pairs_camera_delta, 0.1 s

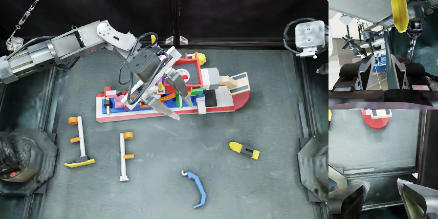R 358 -112 628, -5 16 99, 4 -99 16, 39. L 38 -1 573, 71 68 16, 68 -73 9, 30. Camera 849, -4 -35 -94

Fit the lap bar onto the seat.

R: position x=+0 y=+0 z=+0 rotation rx=+0.1 ry=-0.1 rz=+0.1 grip=-1 | L: position x=+17 y=+27 z=+2 rotation rx=+5.8 ry=-2.1 rz=+9.7 grip=+1
